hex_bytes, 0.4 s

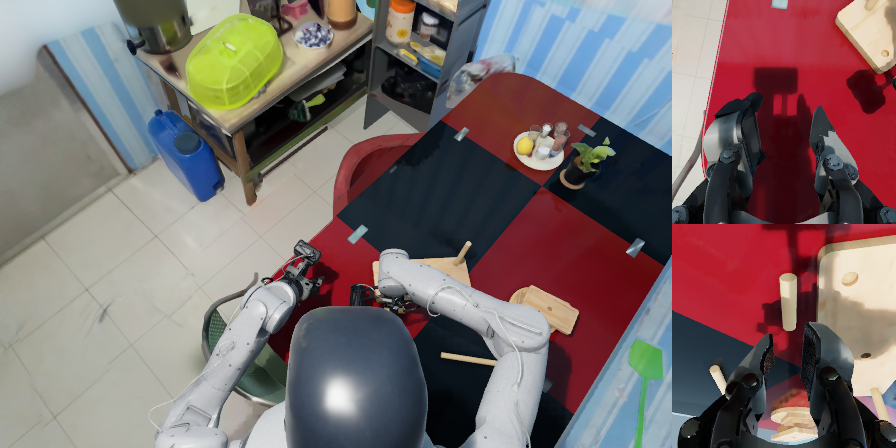R 181 1230 405, 11 99 -1, 6 1 100, 22. L -51 1125 453, 41 68 61, 83 1 -56, 36. Camera 1300, 1 88 48, 100 -1 0

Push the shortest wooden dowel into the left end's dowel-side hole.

7F07E18238007AA7D4CF1800800800800800800B3D
